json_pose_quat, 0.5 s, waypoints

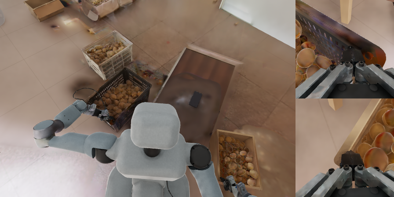R -30 -527 185, 52 27 -81, 47 -88 1, 0. L 336 308 272, 1 -75 -66, -100 -2 1, 0. Camera -171 17 1520, 50 2 -86, 7 -100 1
{"right": {"position": [-0.030, -0.527, 0.185], "rotation": [0.070, -0.923, -0.233, -0.299], "gripper": 0.000}, "left": {"position": [0.336, 0.308, 0.272], "rotation": [0.291, 0.652, -0.636, 0.293], "gripper": 0.000}}

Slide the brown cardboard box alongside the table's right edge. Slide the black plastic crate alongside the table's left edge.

{"right": {"position": [-0.034, -0.494, 0.179], "rotation": [0.098, -0.920, -0.236, -0.297]}, "left": {"position": [0.312, 0.277, 0.274], "rotation": [0.317, 0.638, -0.637, 0.293]}}
